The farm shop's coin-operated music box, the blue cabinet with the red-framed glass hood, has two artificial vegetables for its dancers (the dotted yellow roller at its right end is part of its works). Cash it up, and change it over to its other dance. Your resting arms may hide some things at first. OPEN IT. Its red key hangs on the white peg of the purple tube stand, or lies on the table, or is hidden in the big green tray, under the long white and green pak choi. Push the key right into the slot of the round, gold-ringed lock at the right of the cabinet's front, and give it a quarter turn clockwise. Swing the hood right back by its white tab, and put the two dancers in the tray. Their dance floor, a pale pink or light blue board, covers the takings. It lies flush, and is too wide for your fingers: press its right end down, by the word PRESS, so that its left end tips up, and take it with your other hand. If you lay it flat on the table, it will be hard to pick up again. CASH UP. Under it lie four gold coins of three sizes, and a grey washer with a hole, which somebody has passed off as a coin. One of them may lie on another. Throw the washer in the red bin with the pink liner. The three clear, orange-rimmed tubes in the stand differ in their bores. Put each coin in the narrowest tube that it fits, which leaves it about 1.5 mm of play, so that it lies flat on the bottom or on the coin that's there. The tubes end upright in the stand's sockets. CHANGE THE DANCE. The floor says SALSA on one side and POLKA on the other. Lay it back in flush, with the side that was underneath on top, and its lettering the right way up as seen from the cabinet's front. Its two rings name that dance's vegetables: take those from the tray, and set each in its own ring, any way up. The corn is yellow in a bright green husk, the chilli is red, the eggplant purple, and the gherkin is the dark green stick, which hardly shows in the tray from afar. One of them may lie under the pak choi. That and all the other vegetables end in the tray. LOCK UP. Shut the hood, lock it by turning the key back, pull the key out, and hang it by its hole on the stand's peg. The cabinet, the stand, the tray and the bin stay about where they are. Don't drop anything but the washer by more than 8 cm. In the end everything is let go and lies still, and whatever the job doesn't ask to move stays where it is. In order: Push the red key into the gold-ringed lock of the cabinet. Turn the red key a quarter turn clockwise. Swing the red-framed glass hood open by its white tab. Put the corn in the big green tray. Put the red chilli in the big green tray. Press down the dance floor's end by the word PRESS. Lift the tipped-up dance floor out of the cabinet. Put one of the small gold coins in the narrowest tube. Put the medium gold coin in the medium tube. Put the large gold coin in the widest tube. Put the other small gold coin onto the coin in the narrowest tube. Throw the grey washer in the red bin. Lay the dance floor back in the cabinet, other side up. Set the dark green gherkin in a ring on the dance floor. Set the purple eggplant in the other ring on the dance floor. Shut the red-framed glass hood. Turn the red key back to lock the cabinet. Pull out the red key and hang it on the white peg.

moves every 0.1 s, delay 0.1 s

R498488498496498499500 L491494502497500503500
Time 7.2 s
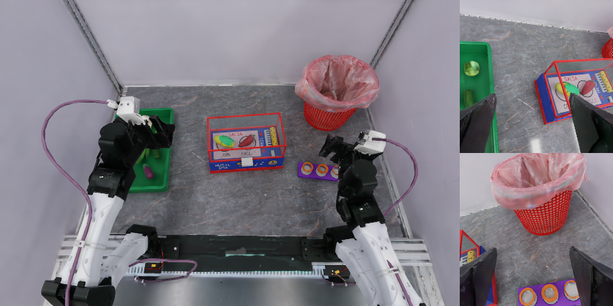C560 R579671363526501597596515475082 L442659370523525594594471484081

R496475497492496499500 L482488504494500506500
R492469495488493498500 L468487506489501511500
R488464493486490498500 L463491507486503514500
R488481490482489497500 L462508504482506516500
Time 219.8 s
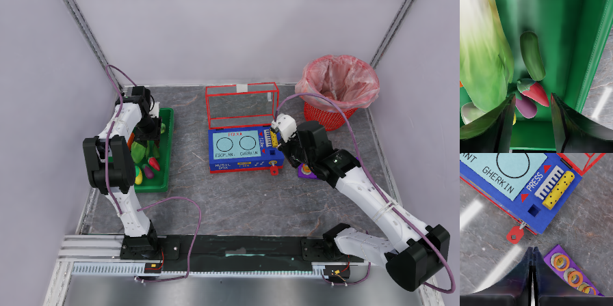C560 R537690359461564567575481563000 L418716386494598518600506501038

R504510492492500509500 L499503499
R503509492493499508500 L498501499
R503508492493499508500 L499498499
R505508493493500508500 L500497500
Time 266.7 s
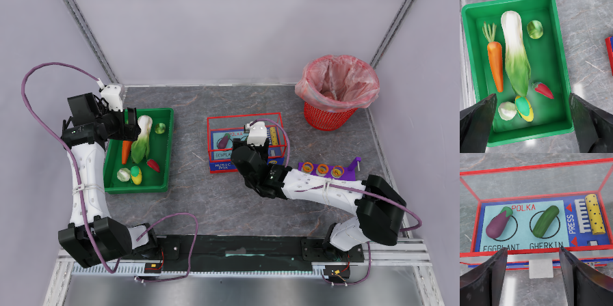C560 R505691369496532595600505503058 L412671377510565576599500487080

R503526497495498494500
R503525497495498495500
R502509495495498495500
R500494492495498495500
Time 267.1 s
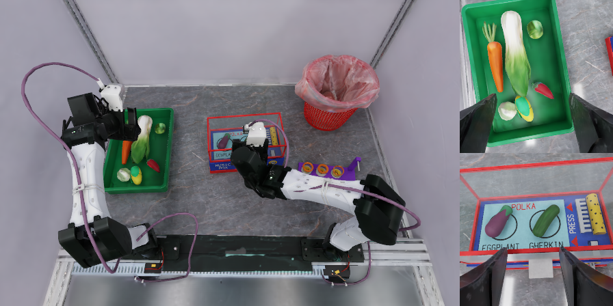C560 R505691369496532595600504503058 L412671377510565576599500487080

R500496489494498495500
R500498487495498496500
R500504490497499499500
R499508491
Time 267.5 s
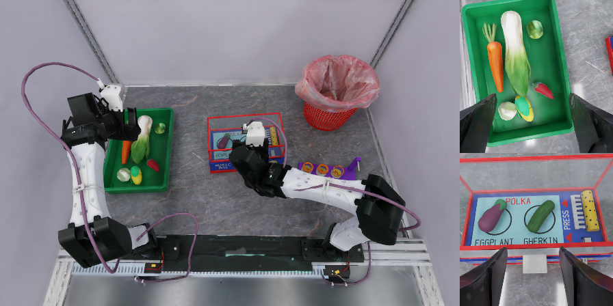C560 R506693367498536593600497503058 L412671377510565576599500487080

R499510492
R500513493
R499511496
R497507500500499503500
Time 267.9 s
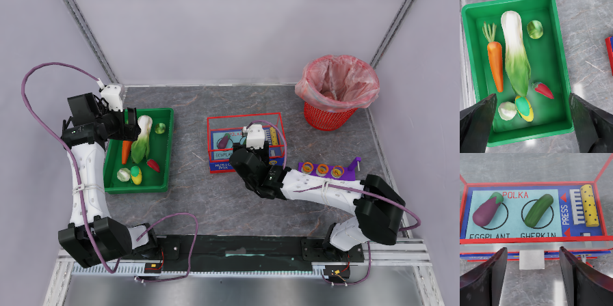C560 R507695366498537593600496504058 L412671377510565576599500487080

R496505503500499503500
R497507505
R497510505
R499511504
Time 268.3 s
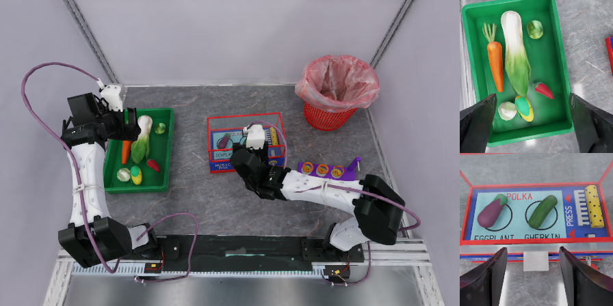C560 R506695367496536593600500504058 L412671377510565576599500487080

R500510502
R501508501
R501506501
R501506501
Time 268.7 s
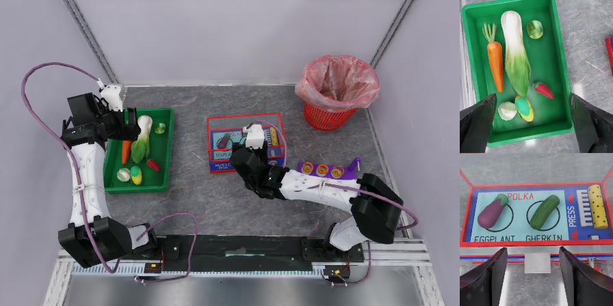C560 R505696368495536593600500505058 L412671377510565576599500487080

R501504500
R501503500
hold
hold
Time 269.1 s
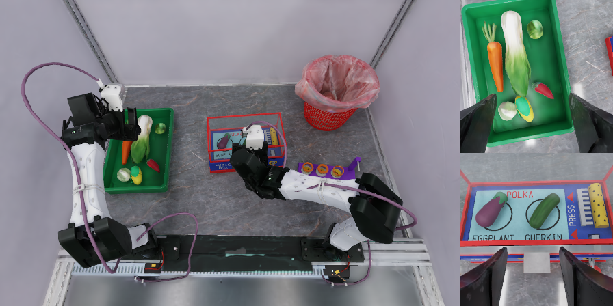C560 R506697368495537593600499505058 L412671377510565576599500487080

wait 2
R501500500500501500475
R501500500500501500475
R500500500500501500481
hold
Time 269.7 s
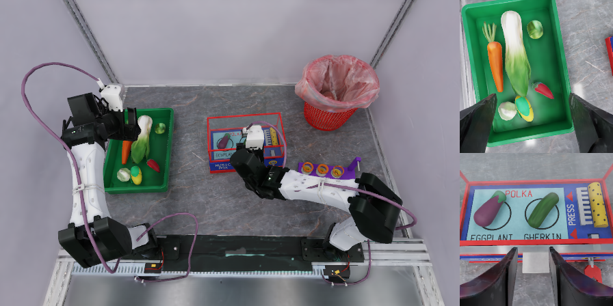C560 R506698368496537593600499505034 L412671377510565576599500487080

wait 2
R500498500
R500498500
R500507497
R500516494
R501524492
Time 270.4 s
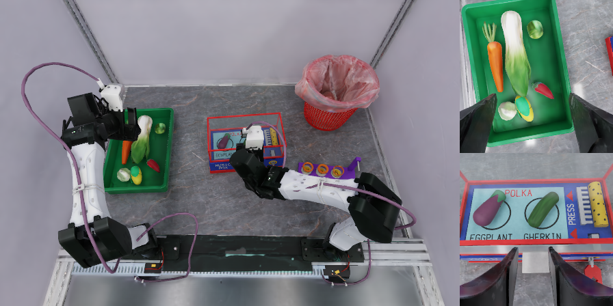C560 R506699368496537593600499505033 L411671377510565576599500487080

R502529491500501499500
R499526492
R496521492
R496520493502500503500
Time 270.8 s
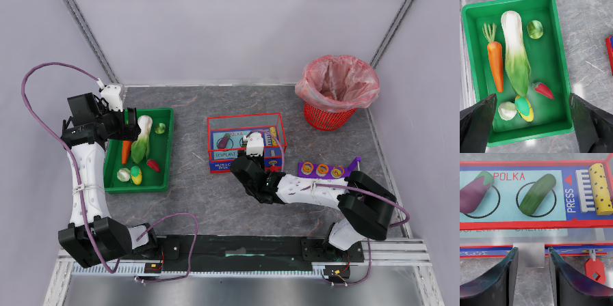C560 R508709366498539592600495504033 L411671377510565576599500487080

R496520494502500503500
R498519494
R499519493
R498519492496497498500
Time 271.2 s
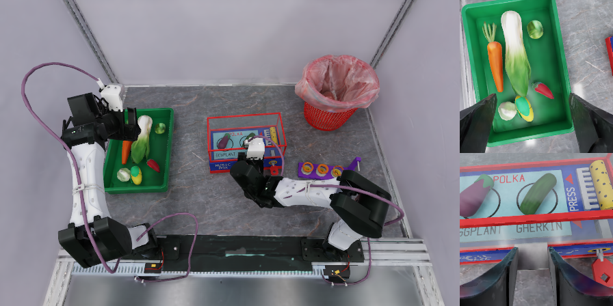C560 R507709367500533594600501500033 L411671377510565576599500487080

R498519491495496497500
R498519490495495497522
R498519490494495496522
R498518490495495496516
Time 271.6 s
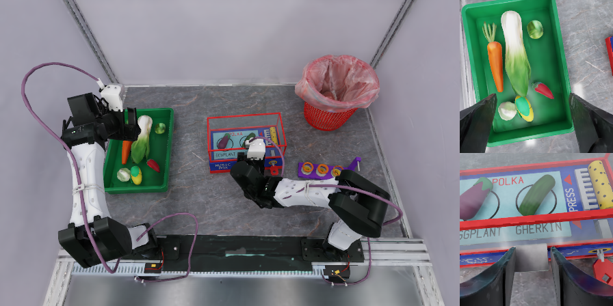C560 R507711366499534594600501501053 L411671377510565576599500487080

R498511493496497497500
R499482487
R500461481502501503500
R513457476502501504492
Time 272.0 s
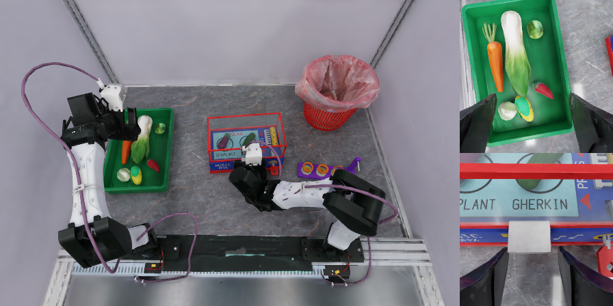C560 R507717360496542591600494507054 L411671377510565576599500487080

R526455479503503505492
R527465491504506504494
R537487494502506501500
R542504496500505498500
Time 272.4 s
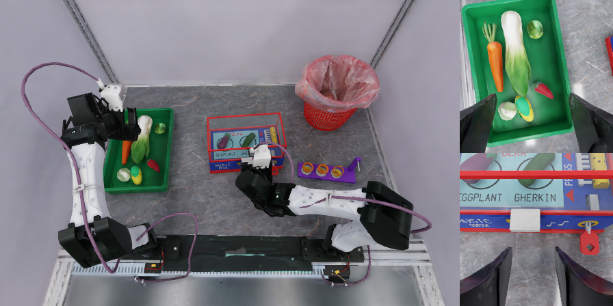C560 R511707354493541591600500508047 L411671377510565576599500487080

R549509496500505498500
R543509499501504501500
R534509502502503503500
R526512503502502503500
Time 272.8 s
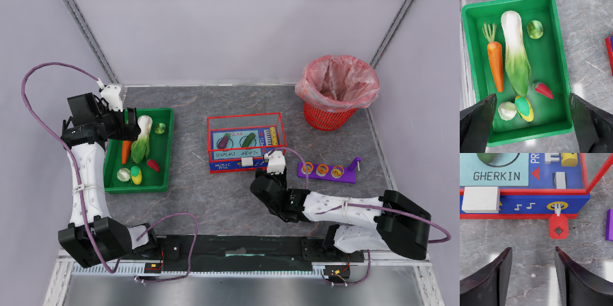C560 R526715350497545589600496505047 L411671377510565576599500487080

R519508505502501503500
R509497507504501504500
R502493512505501505500
R499492516506501505500
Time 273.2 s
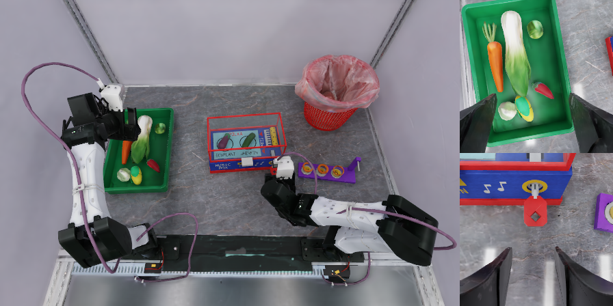C560 R531721349497548588600495506047 L411671377510565576599500487080

R500495517506502504500
R501497517505502503500
R499496515505501502500
R499495516505501503500
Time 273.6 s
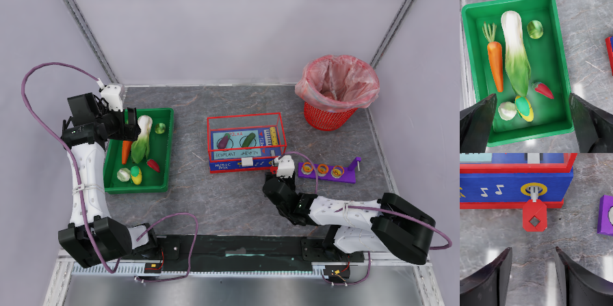C560 R532723352497548588600496505047 L411671377510565576599500487080

R499495515505501503500
R500495515505501502500
R500492513505501502500
R500490511505501502500
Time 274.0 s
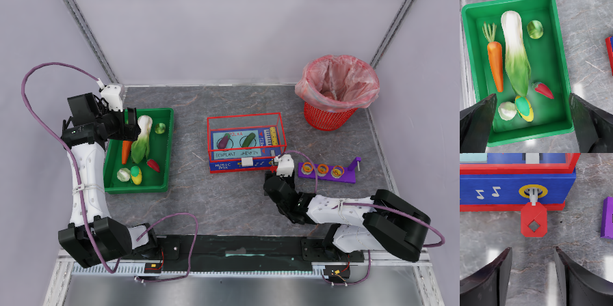C560 R532725353497548588600497505047 L411671377510565576599500487080

R500488510505502502500
R501489509505502502500
R501489509505502501500
R501489509505502501500
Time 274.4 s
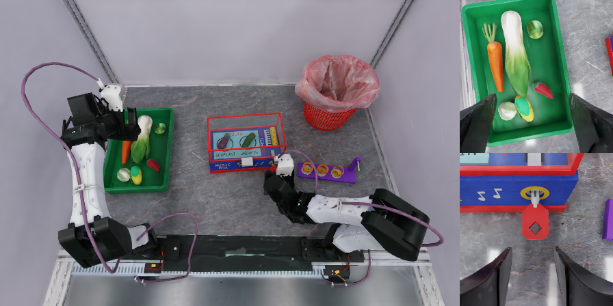C560 R531725354496547588600497506047 L411671377510565576599500487080

R501490508505502501500
R501492506504502501500
R502494504503502501500
R502496503
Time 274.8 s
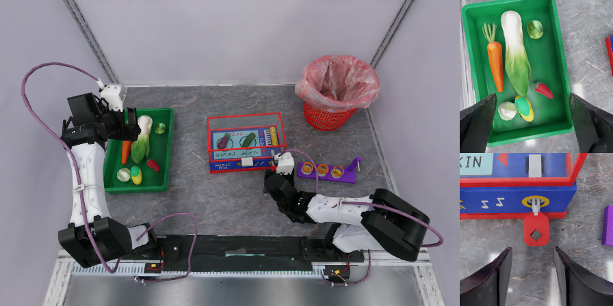C560 R531723355496544590600498505047 L411671377510565576599500487080

R502498501
R502499500
R501499500
hold
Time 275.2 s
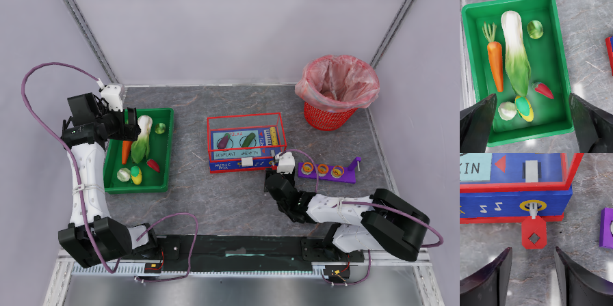C560 R532723356497543590600498504047 L411671377510565576599500487080

hold
R500500506
R499500513
R498500519
R494501522499497500500
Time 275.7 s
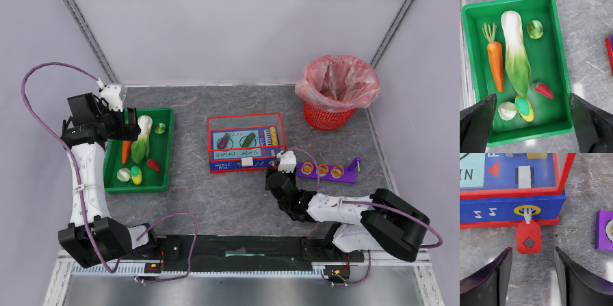C560 R534723358500543590600498501047 L411671377510565576599500487080

R489499517499495501500
R487494513501495502500
R488493509501496502500
R488493507501497502500
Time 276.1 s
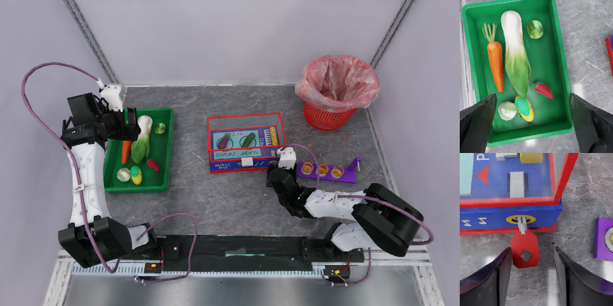C560 R534724361500544590600496502047 L411671377510565576599500487080

R488494506501497502475
R488494506501497503475
R491494505501498502482
R497495505501501501493
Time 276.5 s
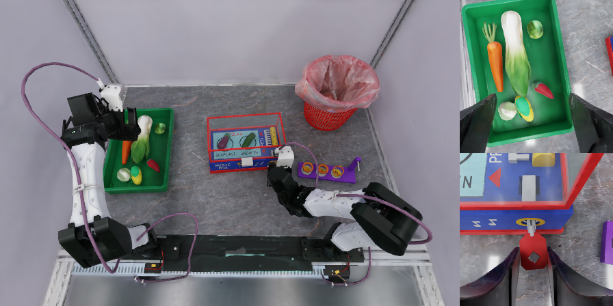C560 R532724362496545589600497506029 L411671377510565576599500487080

R497495504501501501493
R498494504502501501493
R497495503502501498490
R497495503502501494490
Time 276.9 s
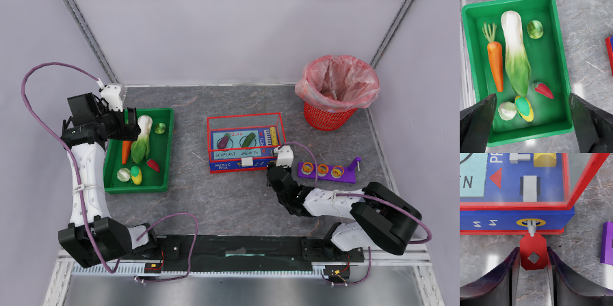C560 R532724362496545589600497506028 L411671377510565576599500487080

R496495503503501487504
R496495503503501482500
R497495503504501479500
R497495503503501478500
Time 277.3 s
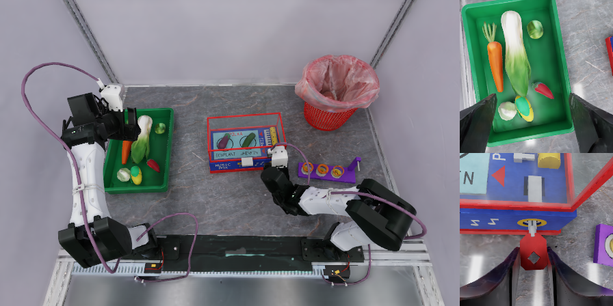C560 R532724362503544590598483506028 L411671377510565576599500487080

R497495502503501477500
R497495502503500477500
R497496502503500477500
R496496502503500478500
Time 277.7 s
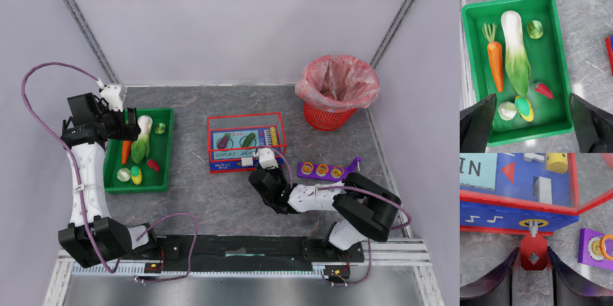C560 R533725362515540590590456505028 L411671377510565576599500487080

R496496502503500478500
R496496502503500478500
R495496502503500482500
R495497502502499485500
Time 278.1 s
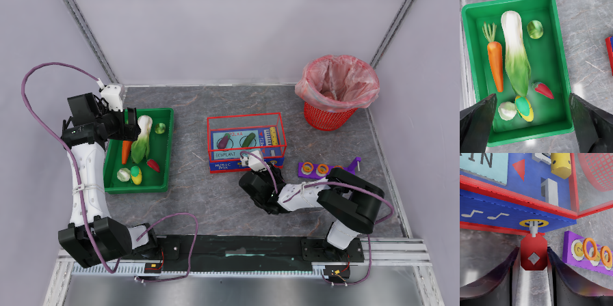C560 R534725362524533591575434504028 L411671377510565576599500487080

R495497502502499491500
R495497502501499497500
R495497502
R494497502
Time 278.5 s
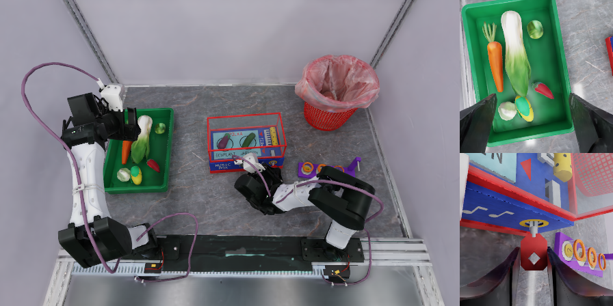C560 R534725362527531591569428504028 L411671377510565576599500487080

R494497502501500502516
R494497502501500502516
R495498502501500502513
R501502498
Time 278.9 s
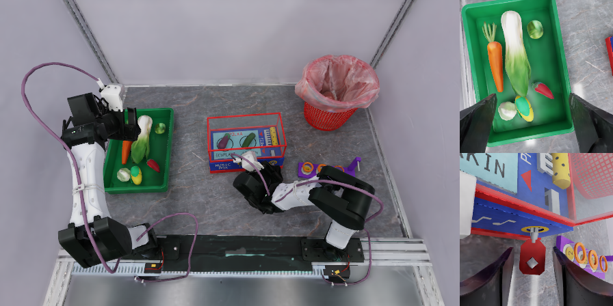C560 R532723363526530592572430503043 L411671377510565576599500487080

R505505497498500503500
R506504498498500507500
R506504498497500516500
R507503498497500523500
